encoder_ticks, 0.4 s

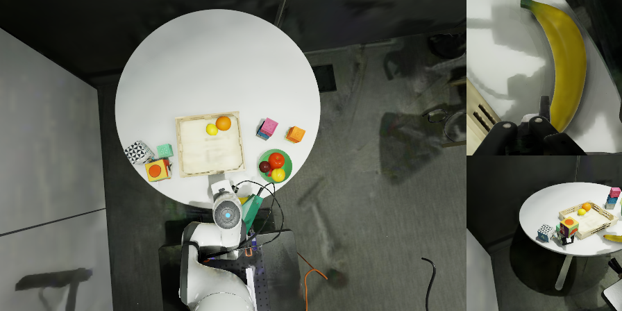R joints -16 7 9 -161 1 167 -65, 366 -42 108, -1 1 -100, -84 54 1, 63. Camera 465 -69 1020, 10 -2 -100, -11 -99 1
1864,2122,2156,219,2063,3953,1313,63

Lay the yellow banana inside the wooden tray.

1875,2164,2138,214,2035,4008,1338,63
